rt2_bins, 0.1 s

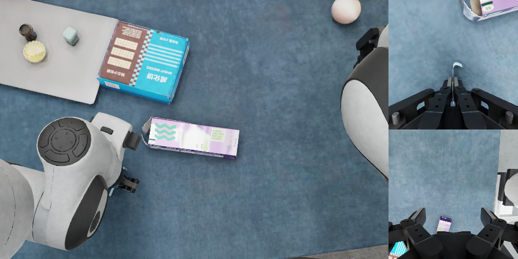R 317 -251 309, -3 -2 -100, -100 -2 3, 85. L 292 167 26, -2 -2 -100, -48 -88 2, 2. Camera 149 20 897, 26 -3 -97, -12 -99 0

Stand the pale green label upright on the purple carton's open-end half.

0 128 128 128 128 128 128 0 130 124 138 128 128 113 255
